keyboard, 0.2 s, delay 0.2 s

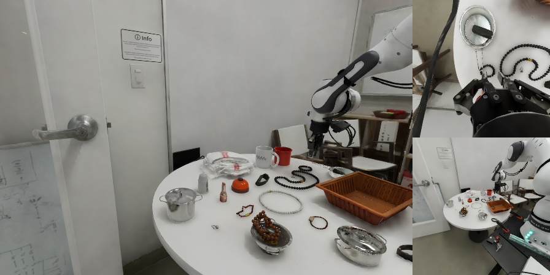R 504 316 933, -5 100 7, -74 1 -68, 32. Camera 403, 0 25 97, 100 -1 0

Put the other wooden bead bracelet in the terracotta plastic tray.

> f6 w4
